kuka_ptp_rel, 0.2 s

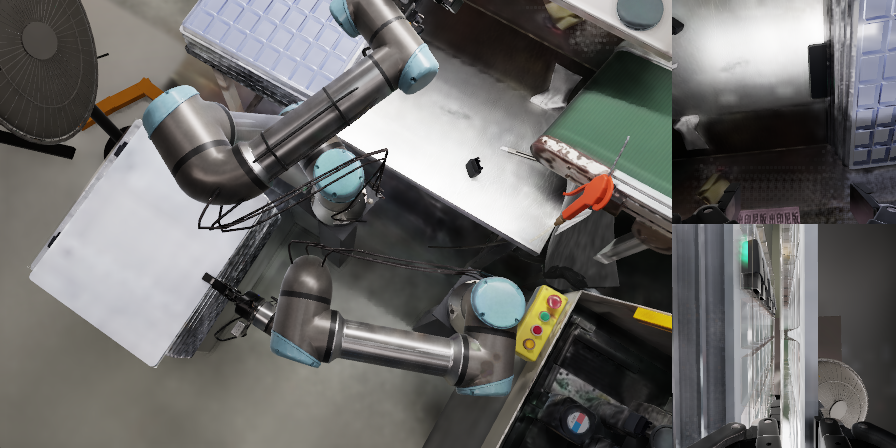R joints 210 -6 89 -260 -113 90, -384 378 -84, -12 99 -5, -4 5 100, 25. L joints 73 -126 111 -104 -81 -16, 382 292 437, 49 1 -87, -1 100 1, 88. Camera -326 -33 1478, 18 15 -97, 64 -77 0

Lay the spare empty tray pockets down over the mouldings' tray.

R: PTP_REL {A1 -0.87, A2 0.08, A3 -0.82, A4 0.84, A5 1.13, A6 -0.26}
R: GRIP(0.0)
